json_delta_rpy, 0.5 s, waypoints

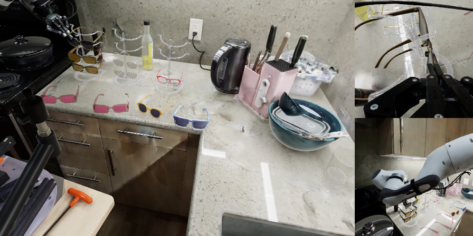R 716 214 207, 15 -64 -76, -97 6 -24, 5. Camera -165 -603 613, 75 22 -63, 32 -95 5

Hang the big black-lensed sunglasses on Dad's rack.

{"arm": {"position": {"x": -3.4, "y": 0.3, "z": -10.4}, "rotation": {"roll": -1.0, "pitch": -0.7, "yaw": 1.3}, "grip": 0.00}}
